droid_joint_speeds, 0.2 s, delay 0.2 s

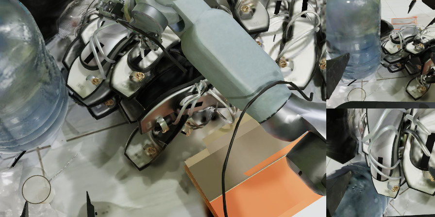R joints -27 88 2 75 108 -14 81, 608 0 265, 34 22 -92, -67 -63 -40, 101. L joints 128 -77 -35 -133 -10 -6 4, 292 202 364, 94 -16 -29, -16 -99 2, 101. Camera 114 73 1185, 31 -11 -94, -32 -95 0

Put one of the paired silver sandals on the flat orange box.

[0.22, -0.01, -0.24, -0.46, 0.28, 0.21, -0.27, 0.00, 0.00, 0.00, 0.00, 0.00, 0.00, 0.00, 0.00, 0.00]
